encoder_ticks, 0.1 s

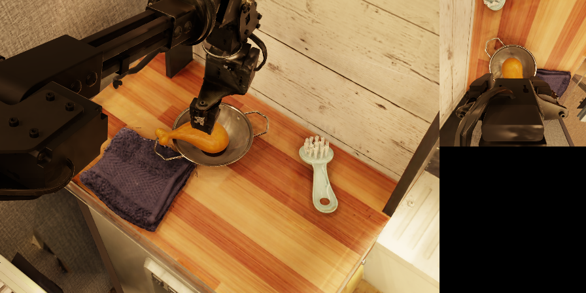R joints 8 15 8 7 66 79, 335 65 88, -2 9 -100, -96 -29 -1, 52. Camera 35 -183 582, 43 35 -83, 62 -78 0
2143,2217,2140,2124,2803,2949,52

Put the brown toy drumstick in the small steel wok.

done
